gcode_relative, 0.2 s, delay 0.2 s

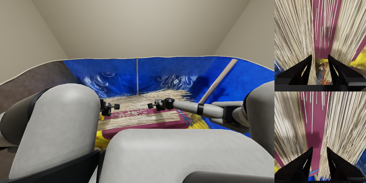R 467 -137 53, 25 4 -97, 95 17 26, 41. L 408 315 56, 9 2 -100, -98 -19 -10, 47. Base. Camera 63 58 697, 69 0 -72, 0 -100 0

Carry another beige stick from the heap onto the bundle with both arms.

T1 G91 G1 X28.0 Y-13.5 Z-2.3 A-0.2 B-0.7 C-1.1 S40.5
T2 G91 G1 X28.2 Y3.3 Z1.1 A0.7 B-2.3 C1.2 S47.7
